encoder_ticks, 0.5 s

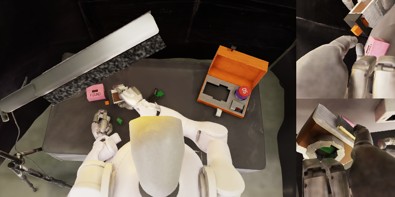R joints 53 -9 6 77 -129 -11 -27, 444 202 98, 27 54 -79, -83 -29 -48, 79, tips -49 -59 200, -48 -154 197, -18 -80 97, 2 -80 89, 20 -86 80. L joints -31 -30 81 120 -33 -45 10, 361 272 115, 95 -31 9, 26 58 -77, 5, tips -34 94 191, -33 107 191, -16 78 99, 5 79 94, 23 83 83. Camera 9 25 1272, 34 2 -94, 3 -100 -1
2652,1943,2111,2925,579,1919,1745,79,-49,-59,200,-48,-154,197,-18,-80,97,2,-80,89,20,-86,80,1700,1707,2970,3415,1671,1536,2163,5,-34,94,191,-33,107,191,-16,78,99,5,79,94,23,83,83

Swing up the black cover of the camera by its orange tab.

2652,1943,2111,2926,579,1918,1745,66,-50,-59,200,-48,-154,197,-18,-80,97,2,-80,89,20,-86,80,1742,1717,2946,3395,1660,1520,2152,4,-34,94,191,-33,107,191,-16,78,99,5,79,94,23,83,83
